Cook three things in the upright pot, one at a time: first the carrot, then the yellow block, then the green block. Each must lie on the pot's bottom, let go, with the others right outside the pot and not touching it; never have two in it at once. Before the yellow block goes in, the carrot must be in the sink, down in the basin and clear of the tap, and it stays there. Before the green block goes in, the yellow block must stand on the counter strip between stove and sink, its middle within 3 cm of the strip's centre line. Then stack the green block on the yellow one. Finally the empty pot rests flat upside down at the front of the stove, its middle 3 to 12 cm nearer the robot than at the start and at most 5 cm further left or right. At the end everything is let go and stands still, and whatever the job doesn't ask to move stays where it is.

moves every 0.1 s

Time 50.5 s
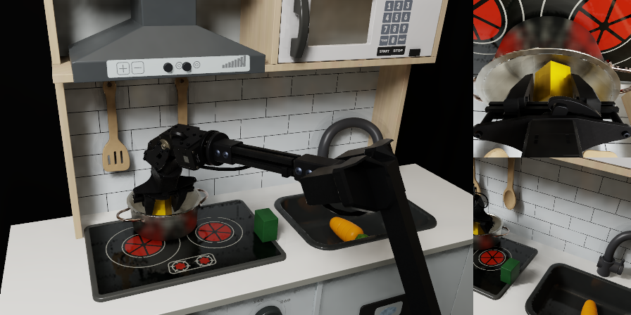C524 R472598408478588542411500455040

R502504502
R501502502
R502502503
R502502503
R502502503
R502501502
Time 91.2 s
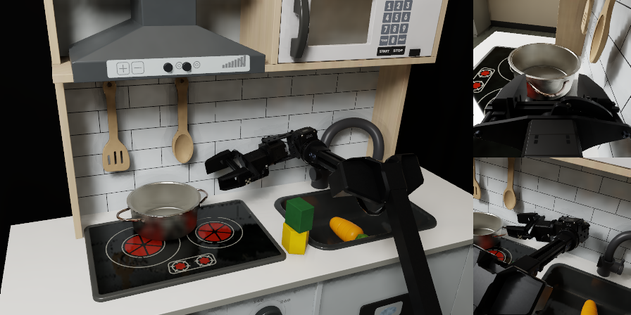C524 R492586418411522459457493590055

R498509499496502501500
R498508499497501501500
R499508499497501501500
R499507499497502501500
R499507499497502501500
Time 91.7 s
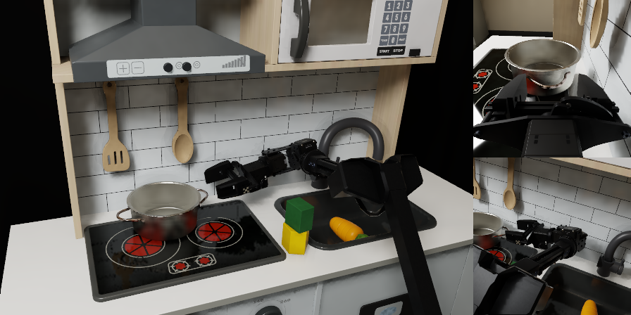C524 R492590418410518461460500592055

R499506500497502501500
R500503500
hold
hold
hold
R494503498
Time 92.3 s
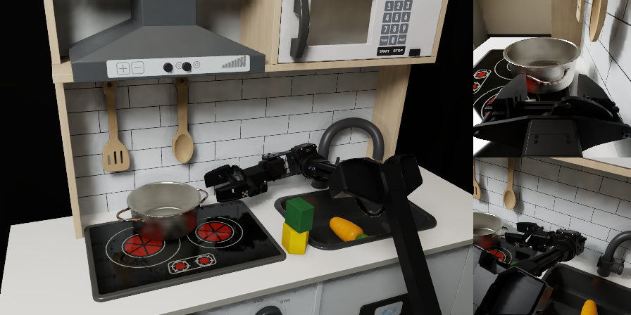C524 R492592418409517462462501592055

R490506496501499500500
R490505495
R490504494
R491503495
R492502495
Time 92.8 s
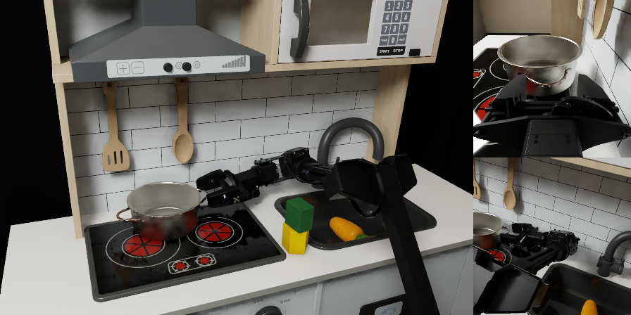C524 R488594416409517462462501592055

R493501496
R493501496
R493501496
R492501495
R494500496
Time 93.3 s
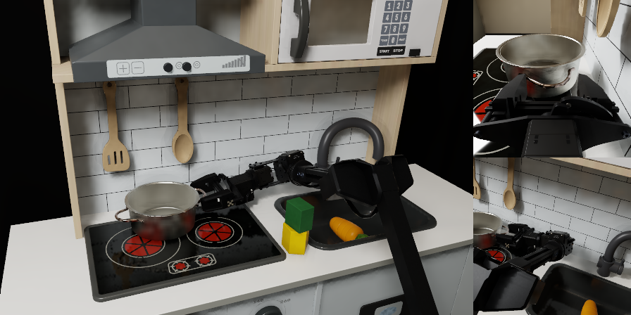C524 R486595415409517462462501592055

R496498497
R498498499
R498499499
R498498499
R498498499
R498498499
hold
R500499499500499500460
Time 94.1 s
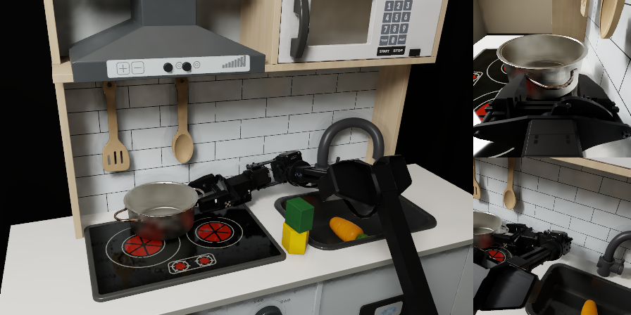C524 R485595415409517461461501592053

R500500500500500500460
R500499500500500500460
R500500500500500500460
R501500500500500500460
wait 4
R503489495
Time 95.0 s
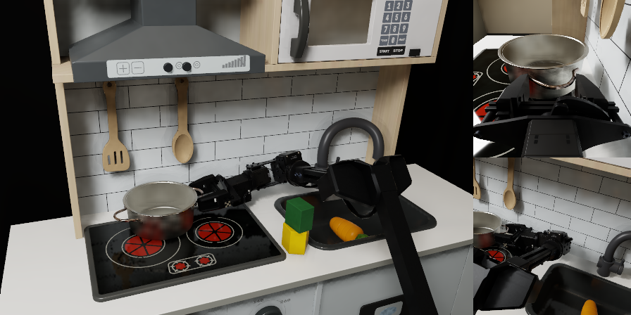C524 R485595415409517461461501592050

R505478489500498500490
R510471479500496500490
R513461472502496501490
R512464473502496501490
R511471479503496501460
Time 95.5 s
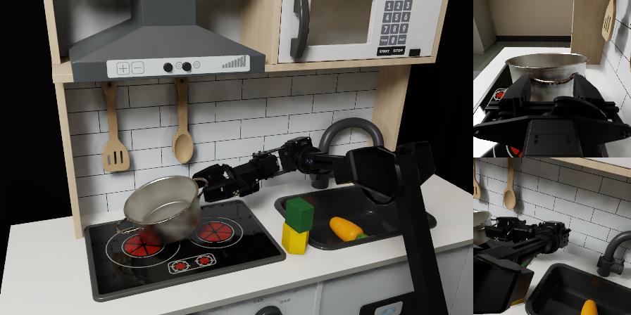C524 R488585405411517458457502590045

R507485488514495507460
R504493495525494513460
R502498499535493518474
R502499499542492521494
R500500500500500500500
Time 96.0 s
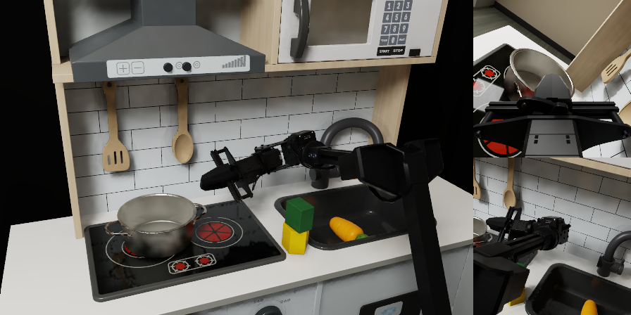C524 R489582403412517456454452575000

R500500500500500500500
R501500500513498507500
R501499500505499503500
hold
hold
R502504502494501496540
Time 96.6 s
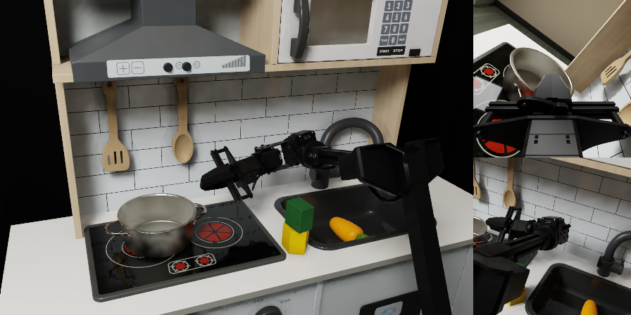C524 R489582403412517456455447571005

R504509503488501493540
R505512504485501491540
R505513504485501491526
R505515505485501491513
R506515505485501492505
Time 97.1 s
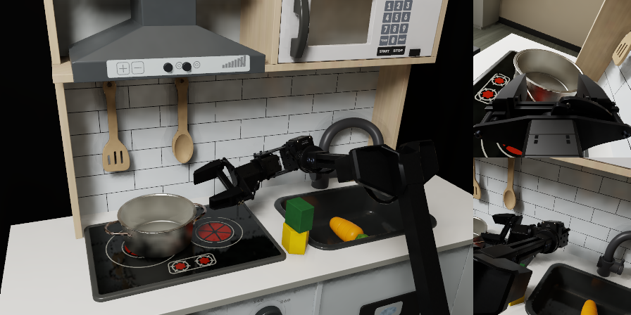C524 R489586403413517454451472582055

R505510504491500495500
R505509504492500495500
R505509504491501494500
R506510504491501494500
R505508504494500496500
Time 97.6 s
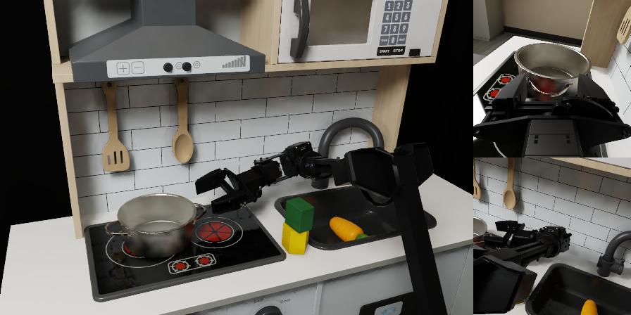C524 R490589404414517452450488586056

R505507504493500496500
R505508503490501495500
R505509503491501495500
R504506502496500497500
R504504502
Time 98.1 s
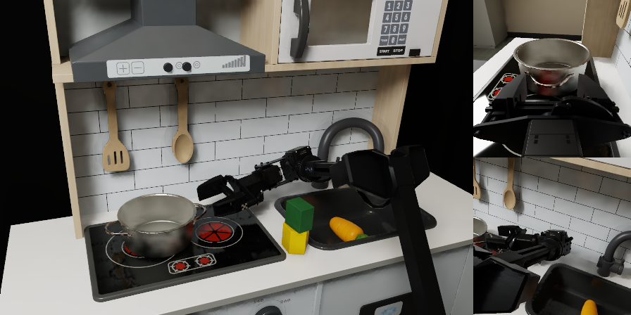C524 R491591405414517451450500587056

R504502502
R504502502
R503503501
R503503501
R503502502
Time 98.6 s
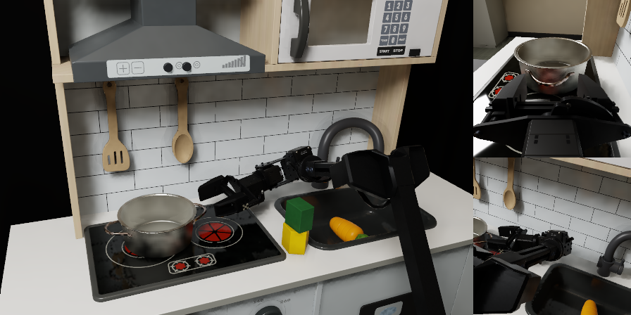C524 R491592405415517451450500587056

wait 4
R494503496
R489505493
R489505493
R489504494
R488504493
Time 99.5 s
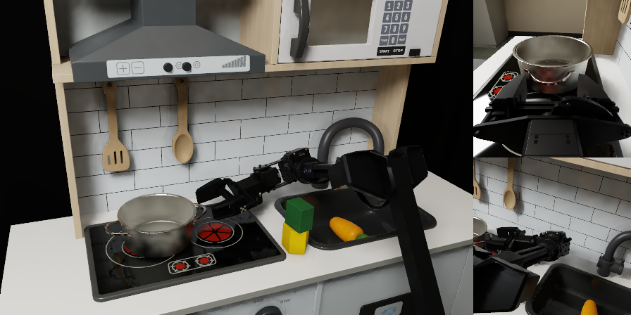C524 R490593404415518451450502587056

R489503493
R491502494
R491501495
R490500495
R490500494
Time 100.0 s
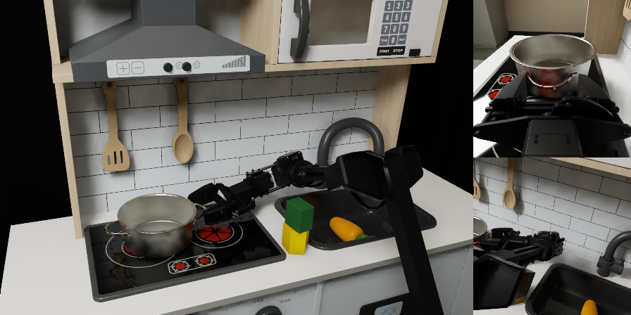C524 R487594402415518450450503587056

R492500495
R495499497
R496498498
R496499499
R497499499
R497499499
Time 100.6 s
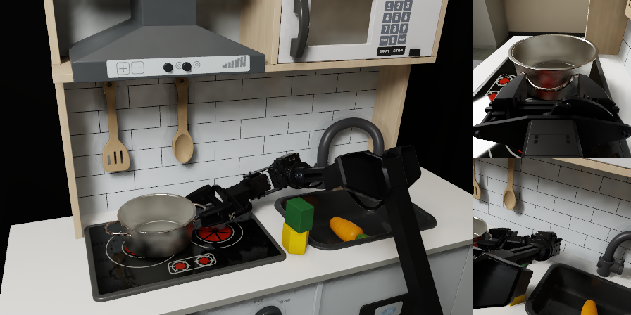C524 R486595402415518450450503587056

R497499498
R498500499
hold
R500500500500500501460
R500500500500500501460
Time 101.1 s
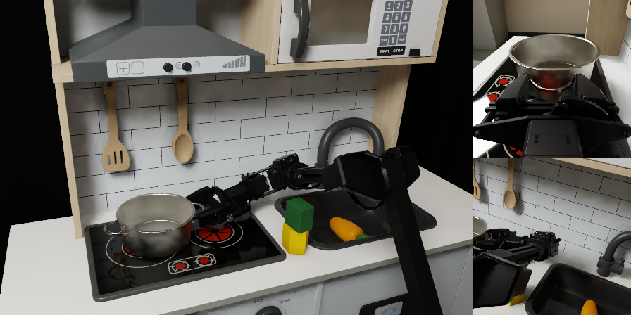C524 R485595402415517450450502587051

R500500500500500500460
R500499500501500500460
R500499500501500501460
hold
hold
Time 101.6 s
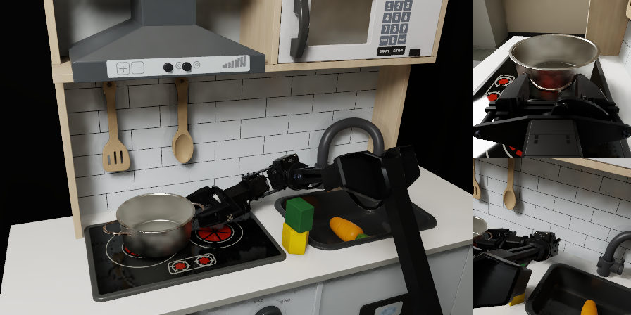C524 R485595402415517450450502587051

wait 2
R502484497
R504467495
R506461491
R508459489
R506473492513498508490
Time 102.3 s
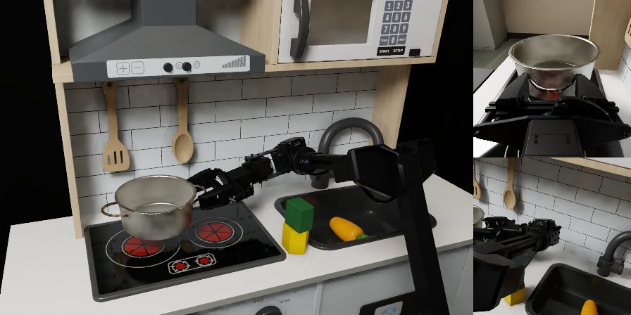C524 R486585399414518452450498587051

R504486496524495514490
R502494498534492520490
R502495499541491524490
R502495499544490526490
R502495499545490527490
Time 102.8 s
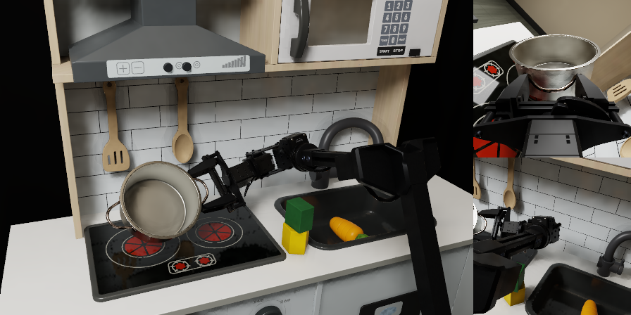C524 R486584398414518452455427551051

R501495499546490527490
R501495499546490527490
R502494499545490527490
R502494499545490527490
R502494499546490527490
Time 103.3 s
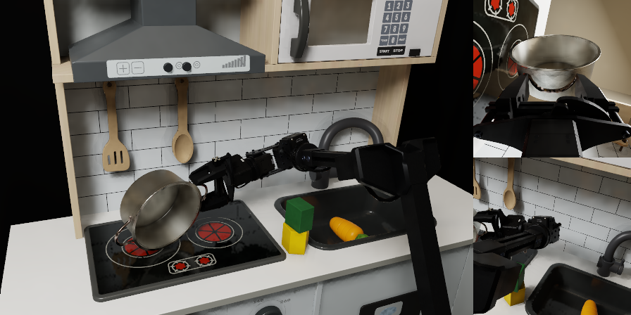C524 R486585398414519452499406465051

R502493499545490527490
R502493499546490528490
R502494499546490527490
R502494498539491523490
R502494498532492520490
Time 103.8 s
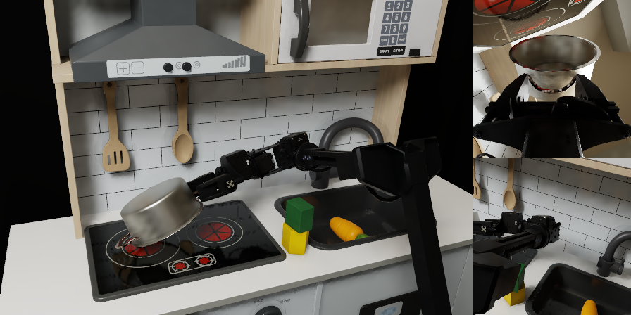C524 R486584398414519452541470414051

R502494498526494516490
R502494498521495513490
R505507495511497506490
R508519491
R509525494501500497490
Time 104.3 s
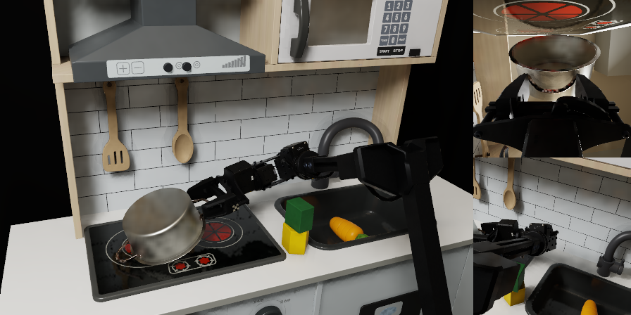C524 R488589395415518450550498414051

R508521499501500495490
R508519501502501495490
R507518502502500494490
R507516503502500494490
R506513503502500494490
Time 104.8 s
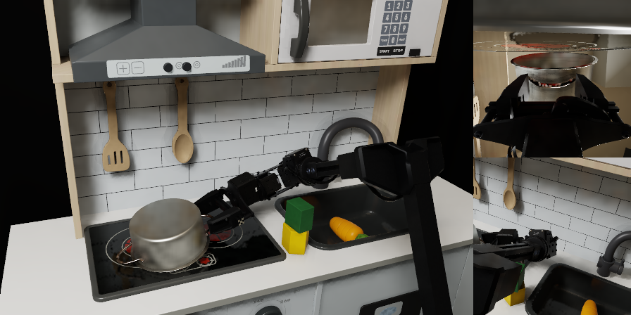C524 R490595395417526451551499414050

R505510503502501495490
R505509503501501496490
R505509503501501496490
R504510503501501496490
R504511502501501496490
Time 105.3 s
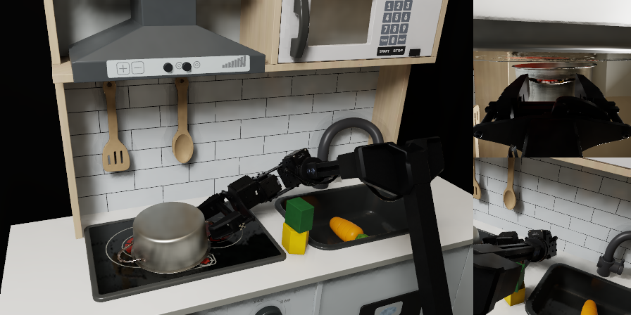C524 R490598395418531452550500413050

R504510502501500497490
R504507502
R503505502
R503505502500501498514
R503505502500500498508
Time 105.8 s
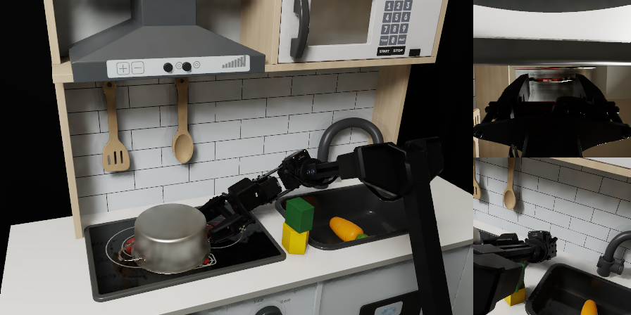C524 R491599396418533453550500413052

R503504502500500498506
R502502501
hold
hold
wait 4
R503487502
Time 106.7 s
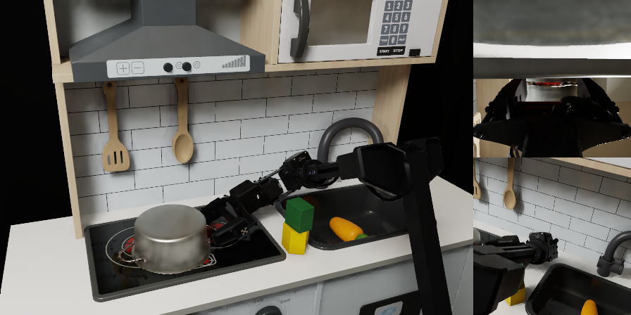C524 R492600396419534453550499413055

R506474504501500501500
R507459504
R507450504502499501500
R505454503504499502500
R504467501504499502500
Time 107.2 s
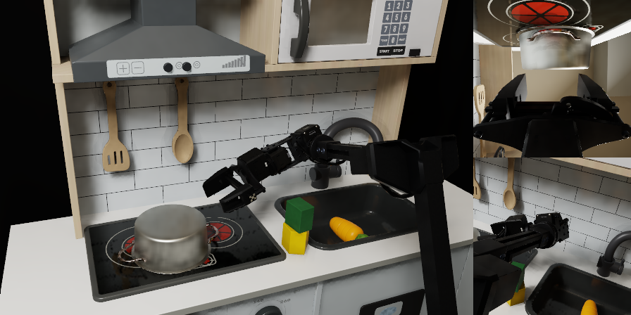C524 R494586398419534453550498413055

R502483499
R500491499
R500494498
R500495498
R500495498
R500495498
R500496499
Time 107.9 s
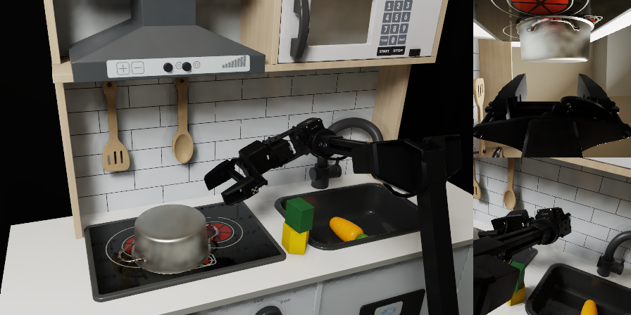C524 R495584398419534453550499413055

R500497499
R500498499
hold
hold
hold
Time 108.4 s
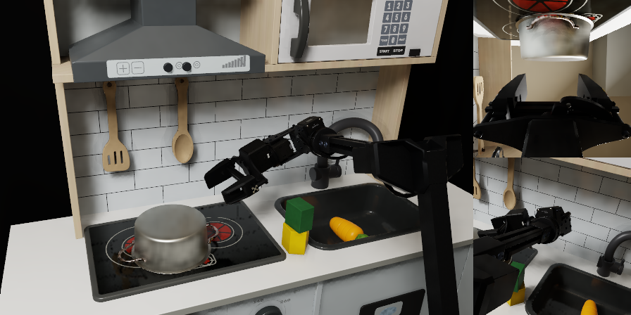C524 R495583398419534453550500414055

hold
hold
hold
hold
hold
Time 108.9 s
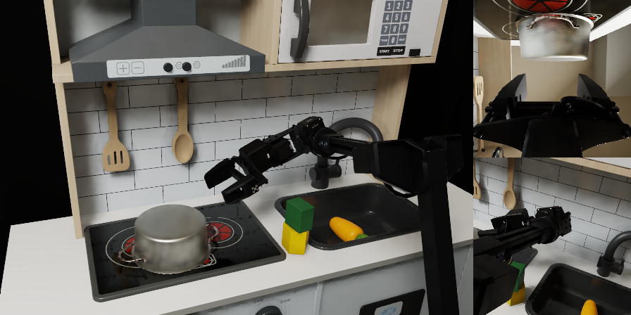C524 R495583398419534453550500414055

hold
hold
hold
hold
hold
